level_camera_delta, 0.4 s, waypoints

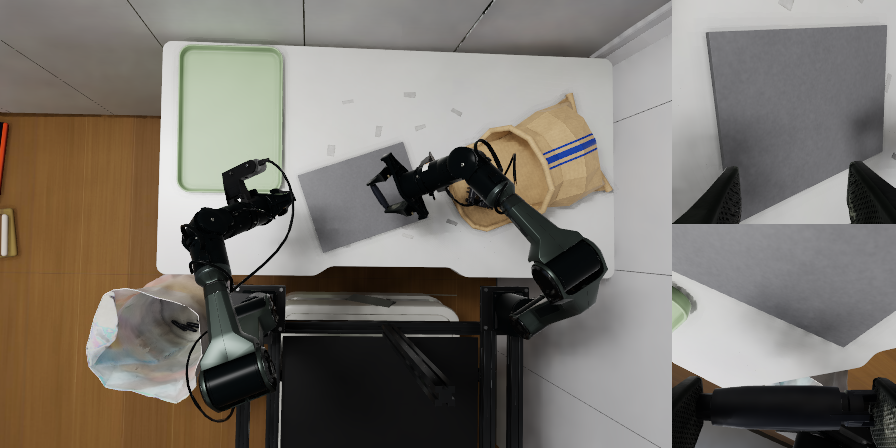R 161 971 102, -63 76 -18, 57 29 -77, 71. L -61 926 86, 52 79 32, 76 -60 23, 44. Camera 1116, 6 100 4, 100 -6 0

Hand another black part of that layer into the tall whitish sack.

R444481498492509514459 L575490498504505494501
